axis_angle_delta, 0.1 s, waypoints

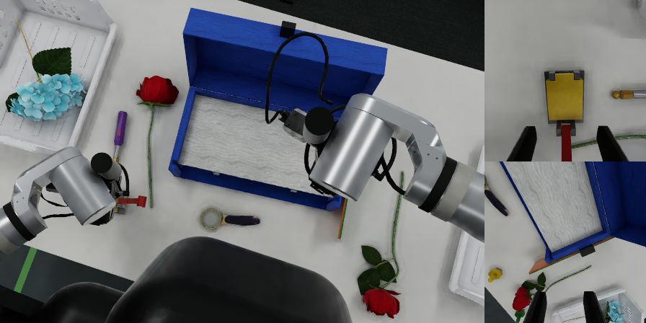R 365 -122 277, 13 -6 -99, 95 -28 14, 38. L 191 306 78, -1 11 -99, 99 14 0, 62. Camera 168 -9 1071, 19 6 -98, 30 -95 0

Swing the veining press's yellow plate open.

right position: 0.0 0.0 0.0; rotation: 0.83 -0.55 0.08 0.2; gripper: 3.8
left position: -0.1 0.1 -0.2; rotation: -0.85 0.09 -0.52 0.2; gripper: 6.2
